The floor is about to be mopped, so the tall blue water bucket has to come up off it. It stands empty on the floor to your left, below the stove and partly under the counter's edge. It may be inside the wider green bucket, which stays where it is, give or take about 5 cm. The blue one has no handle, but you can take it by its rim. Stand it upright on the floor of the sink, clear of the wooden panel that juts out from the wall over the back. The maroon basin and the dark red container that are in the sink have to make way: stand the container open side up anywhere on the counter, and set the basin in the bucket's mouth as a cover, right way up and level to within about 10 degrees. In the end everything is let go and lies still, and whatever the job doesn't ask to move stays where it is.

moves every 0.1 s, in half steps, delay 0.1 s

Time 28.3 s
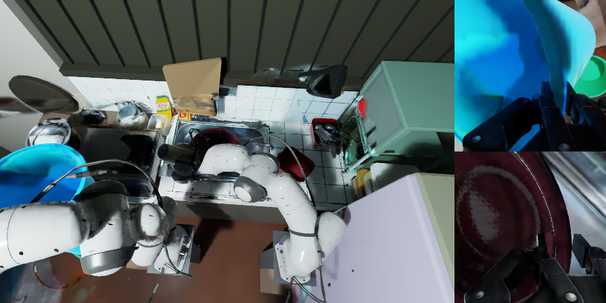C562 R452809387531593520425537445029e527693325 L333661277518591537460541418018e425640274

R490512513503498500471 L530414598497508502490
R490510510503500500480 L532422604495510504490
R491490507501500502481 L536436609497512502490
R492470503501500502481 L540444613497514502490
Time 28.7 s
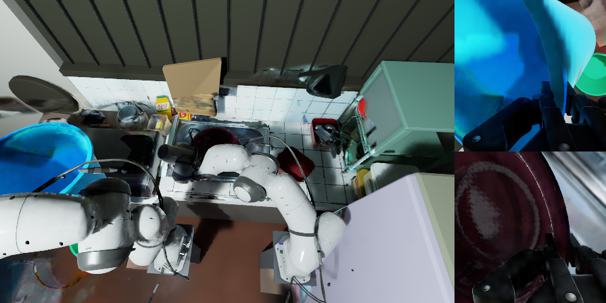C562 R452810389531593522425538445020e527694326 L339649293520592534455540420018e426640275

R509426495 L544456615498518501490
R524380489 L545464617498520501490
R567348479 L545468617500520503490
R611332464 L545472617500520503490
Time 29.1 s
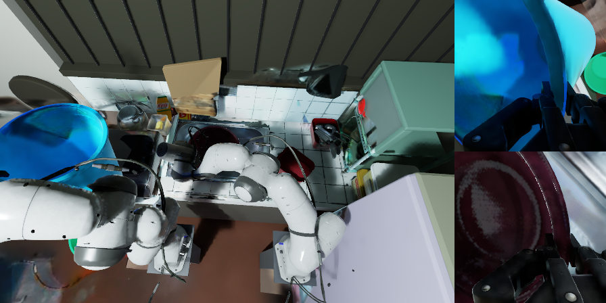C562 R450802391528593524425537445020e530688325 L347644310524592531445539426018e426639277

R651332447495502494490 L541474605501518502490
R672340435495502494490 L535476591501516502490
R676352430495502494490 L524480570501512502490
R672364428 L514484555501508502490
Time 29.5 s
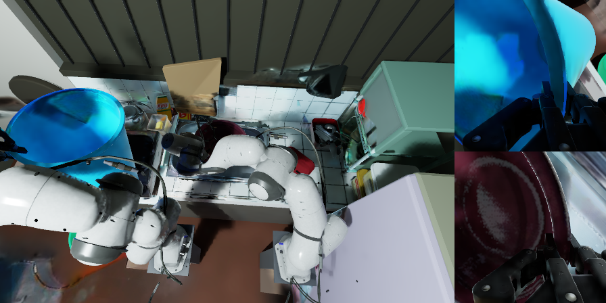C562 R466780388529593523425537445019e542670320 L355641325527592528438539432018e427639279

R645390433 L501488534
R620414440 L492490519
R585446450 L486492511
R555470457 L485494509
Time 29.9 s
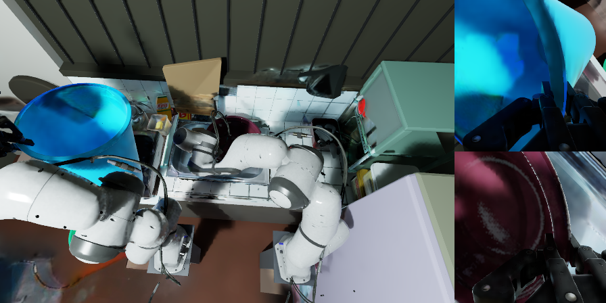C562 R482766384531592523426538445019e552656311 L357640328528592527436539434018e427639280

R536486465 L485494509
R526492472 L485494509
R522490476 L485494509
R521486478 L486496508
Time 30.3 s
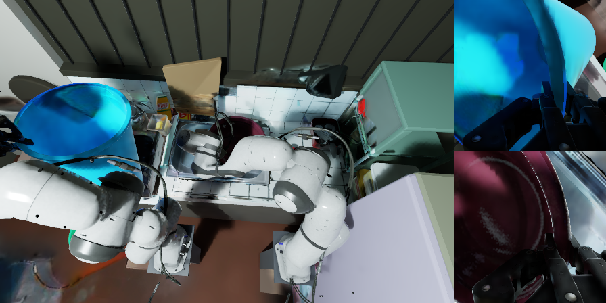C562 R484766382531592523426538445019e555653308 L357640329528592527436539434018e426639280

R519484483 L489498506
R516486488 L492500503
R509490493
R502498496
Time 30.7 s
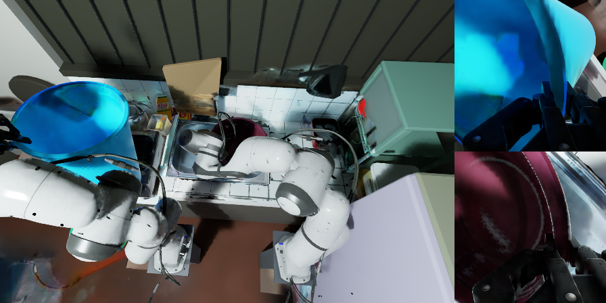C562 R486764380531593522425538445019e556651306 L355640329528592528436539433018e425639280

hold
R496506501
R495504504
R495504504
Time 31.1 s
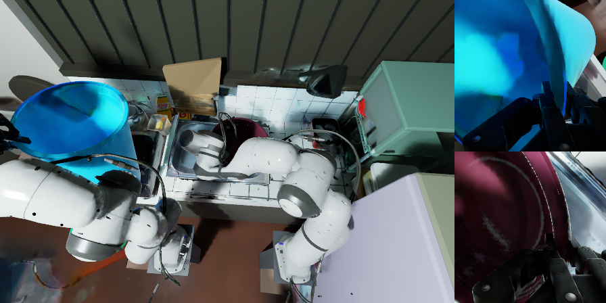C562 R487764379531593522425538445019e557651305 L355640329527592528436539433018e425639281

R495504504
R495504504
R495504504
R495504504
R495502504
R496500505
R496498505
R498498504
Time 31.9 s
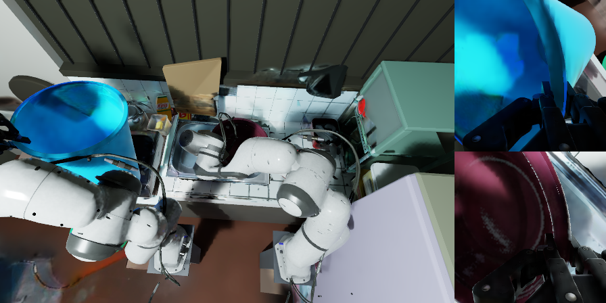C562 R486765379530593522425537445019e556651306 L355639329527592528436539433018e425639280

hold
hold
hold
hold
R516488495 L514504512500508500490
